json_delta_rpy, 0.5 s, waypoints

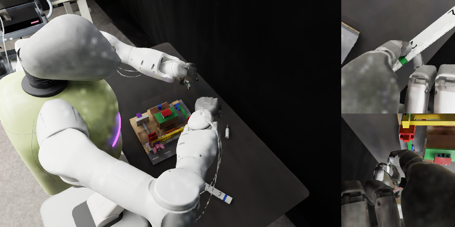R 498 -133 221, 39 27 -88, -71 -52 -48, 21, tips -40 -78 198, -37 -104 196, -20 -74 103, 1 -77 96, 20 -84 87. L 605 147 91, 15 47 -87, 99 -11 11, 8, tips -40 84 194, -39 100 194, -20 74 102, 0 76 96, 18 82 86. Camera 68 -598 1023, 30 52 -80, 86 -50 0

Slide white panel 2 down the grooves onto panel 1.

{"right": {"position": {"x": -0.2, "y": 0.1, "z": -0.2}, "rotation": {"roll": 0.0, "pitch": 0.1, "yaw": 0.0}, "grip": 0.25, "thumb": {"thumb_x": 0.2, "thumb_y": -0.5, "thumb_z": -0.2}, "index": {"index_x": 0.2, "index_y": 0.7, "index_z": -0.3}}, "left": {"position": {"x": -36.5, "y": -126.4, "z": 58.7}, "rotation": {"roll": 0.4, "pitch": -7.3, "yaw": -27.7}, "grip": 0.00, "thumb": {"thumb_x": 0.0, "thumb_y": -0.1, "thumb_z": 0.1}}}
